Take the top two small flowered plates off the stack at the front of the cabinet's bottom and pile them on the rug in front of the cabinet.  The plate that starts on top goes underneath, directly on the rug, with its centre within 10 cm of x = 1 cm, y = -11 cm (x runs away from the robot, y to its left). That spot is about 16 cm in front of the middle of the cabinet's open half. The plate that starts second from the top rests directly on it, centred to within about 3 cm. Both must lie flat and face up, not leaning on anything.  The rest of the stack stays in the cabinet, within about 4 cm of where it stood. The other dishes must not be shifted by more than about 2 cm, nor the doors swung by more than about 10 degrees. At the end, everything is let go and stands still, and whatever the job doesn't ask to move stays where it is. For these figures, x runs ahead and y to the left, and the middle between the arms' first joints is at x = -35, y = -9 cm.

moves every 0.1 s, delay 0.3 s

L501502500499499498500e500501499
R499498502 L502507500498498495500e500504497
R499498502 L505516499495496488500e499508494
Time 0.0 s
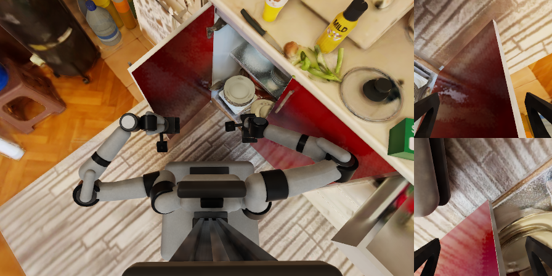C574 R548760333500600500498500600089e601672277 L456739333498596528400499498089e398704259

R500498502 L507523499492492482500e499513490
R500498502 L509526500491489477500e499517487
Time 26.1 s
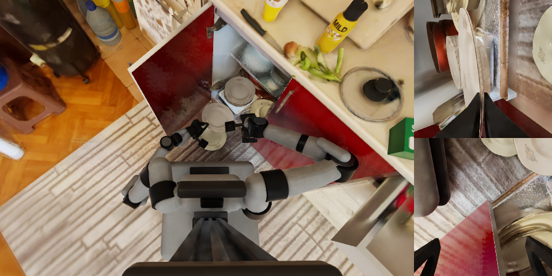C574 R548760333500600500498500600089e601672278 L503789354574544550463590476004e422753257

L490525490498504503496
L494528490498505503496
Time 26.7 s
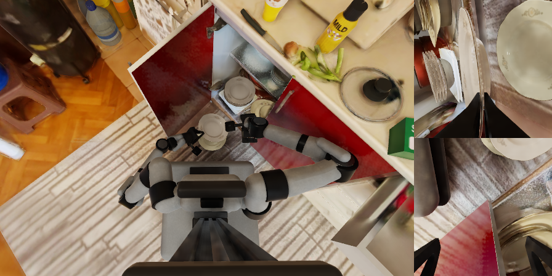C574 R548760333500600500498500600089e601672278 L496804346575553540453585476004e419751257

L501511497499502500496
L502512496
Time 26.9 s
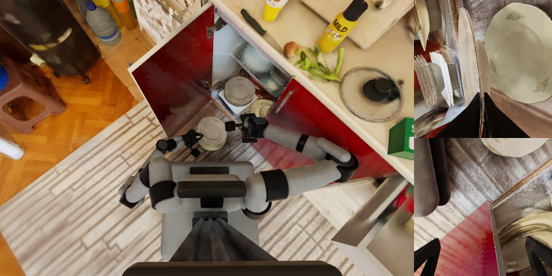C574 R548760333500600500498500600089e601672278 L495808345575555538451584476004e420751258

L501510497
L501507498500502500496
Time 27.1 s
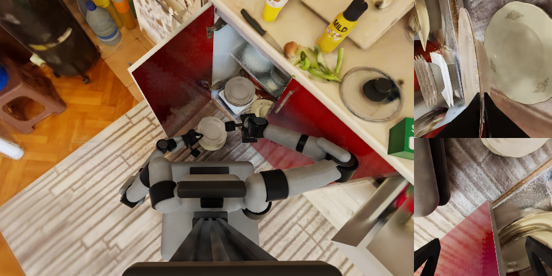C574 R548760333500600500498500600089e601672278 L495809345575554538451584476004e421752258

L502505497
L502505498
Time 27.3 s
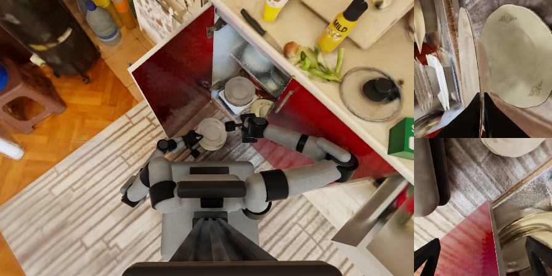C574 R548760333500600500498500600089e601672278 L495812345575555537451583476004e421752259

L502506497
L502507496
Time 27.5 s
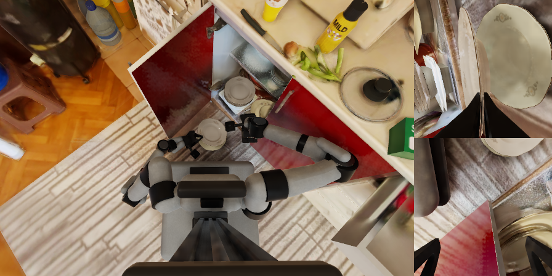C574 R548760333500600500498500600089e601672278 L495814345575555536450583477004e422753259

L501505497
L502502497
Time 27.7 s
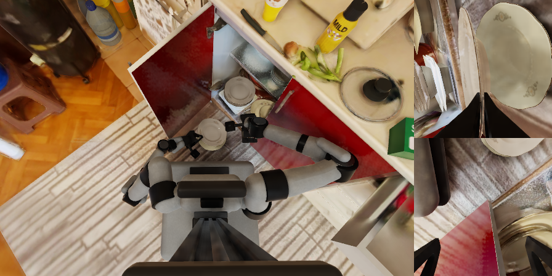C574 R548760333500600500498500600089e601672278 L495814345575555536450583477004e422753260

L502500497
L502500497
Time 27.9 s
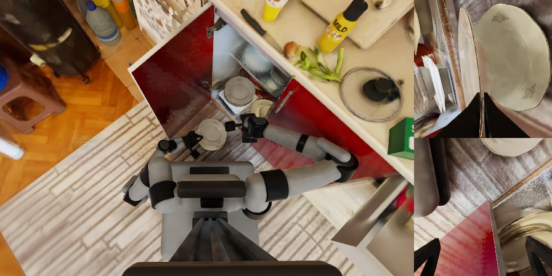C574 R548760333500600500498500600089e601672278 L495815345575555536450583477004e423753260

L502500497
L502500497
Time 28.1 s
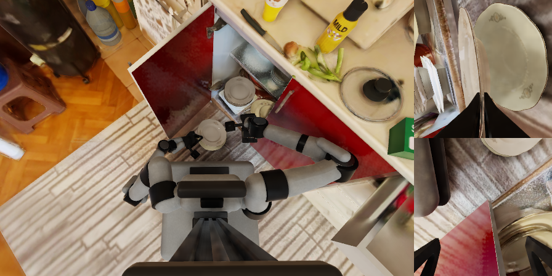C574 R548760333500600500498500600089e601672278 L495816345575555536450583477004e423753260

L502500498
hold
hold
